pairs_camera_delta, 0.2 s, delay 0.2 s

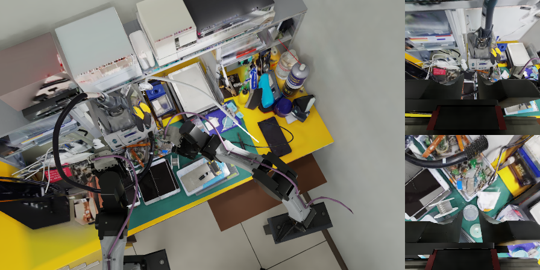R -77 51 1478, -63 4 77, 25 -94 25, 40. L -295 75 1203, -33 -74 59, 93 -34 10, 34. Camera 1463, -1 -27 -96

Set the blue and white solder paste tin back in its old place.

R: position x=+5 y=+8 z=+7 rotation rx=-1.2 ry=+0.9 rz=-0.8 grip=+15 | L: position x=+0 y=+0 z=+0 rotation rx=+0.1 ry=+0.0 rz=+0.1 grip=-1
